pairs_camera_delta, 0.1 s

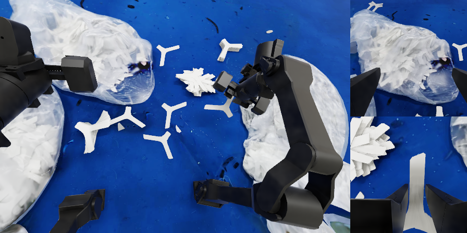R 212 -68 544, -8 11 99, 85 53 1, 18. L -252 -118 304, -14 -62 77, 98 0 18, 86. Camera 605, 16 -22 -96

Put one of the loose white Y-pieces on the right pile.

R: position x=-7 y=-19 z=+6 rotation rx=+0.6 ry=-0.2 rz=-0.9 grip=-18 | L: position x=+0 y=+0 z=+0
